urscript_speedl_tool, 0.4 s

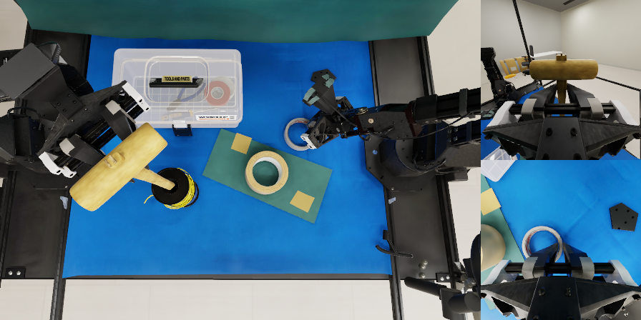R 228 777 265, -33 90 28, 67 1 74, 10. L -129 395 66, 70 -2 -71, -71 2 -70, 21. Camera 793, 4 98 20, 100 -4 0

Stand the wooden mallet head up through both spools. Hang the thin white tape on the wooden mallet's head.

speedl(in_tool([0.000, 0.000, 0.000, 0.00, 0.00, 0.00]), a=5) # right
rq_move(255) # right
speedl(in_tool([-0.063, -0.004, 0.002, -0.01, 0.00, -0.01]), a=5) # left
rq_move(255) # left
